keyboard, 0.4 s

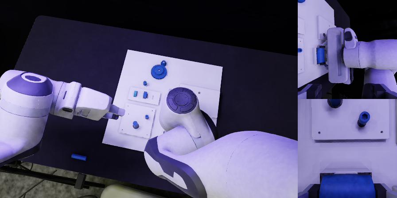R 74 767 170, 0 100 0, 21 0 98, 59. L -87 604 169, 92 35 -18, 33 -94 -11, 61. Camera 807, 0 94 33, 100 0 0

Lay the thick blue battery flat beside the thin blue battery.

R> x8 L> d9 f3 s1
